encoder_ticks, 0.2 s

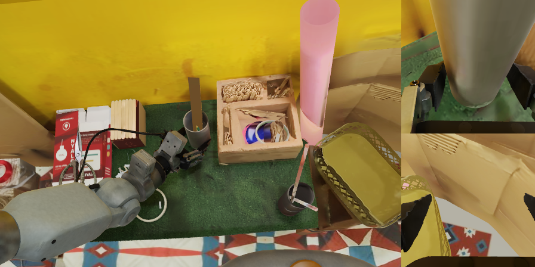R joints -101 45 55 126 46 -36 -6, 405 -337 136, 76 21 -62, 25 -97 -2, 92. L joints 152 22 -60 -99 -75 -33 -3, 456 254 37, 68 -53 -50, -61 -79 1, 58. Camera 149 182 873, 34 8 -94, 3 -100 -7
894,2557,2673,3480,2575,1636,1978,92,3778,2303,1361,925,1196,1677,2013,58

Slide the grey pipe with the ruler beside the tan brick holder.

894,2557,2673,3480,2575,1636,1978,92,3790,2331,1323,967,1158,1695,2042,54
